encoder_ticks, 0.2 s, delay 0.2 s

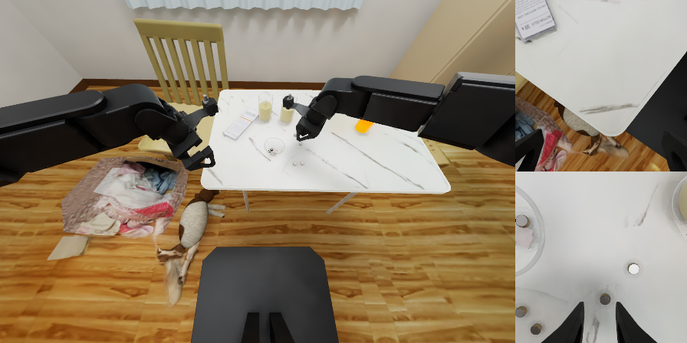R joints -68 34 88 -83 -71 10 63, 600 -122 47, 11 21 -97, 87 -49 -1, 25. L joints 63 -55 -80 118 71 7 -67, 484 171 121, 19 -28 -94, -82 -57 0, 99. Torso joints 120. Base. Camera 218 24 468, 50 0 -87, 0 -100 0
1273,2434,3055,1109,1238,2161,2765,25,2762,1427,1143,3392,2855,2130,1285,99,120,0,0,2048

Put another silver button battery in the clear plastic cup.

1279,2434,3061,1130,1246,2173,2756,26,2762,1427,1143,3392,2855,2130,1285,99,120,0,0,2048
